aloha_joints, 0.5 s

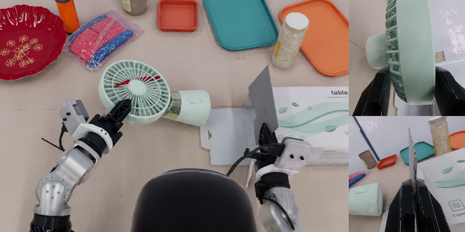R joints -4 -9 -2 -29 32 23 -10, 343 -151 128, 100 6 -2, 5 -94 -34, 2. L joints -20 24 10 -15 -103 33 39, 369 132 137, 89 -35 -29, 9 -49 87, 41. Camera -60 14 815, 52 2 -85, 5 -100 1
[-0.356, 0.419, 0.170, -0.270, -1.796, 0.584, 0.675, 0.50, -0.078, -0.151, -0.029, -0.505, 0.558, 0.393, -0.178, 0.03]

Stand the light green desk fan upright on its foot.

[-0.386, 0.429, 0.223, -0.241, -1.798, 0.628, 0.710, 0.00, -0.072, -0.181, -0.078, -0.497, 0.606, 0.402, -0.137, 0.00]
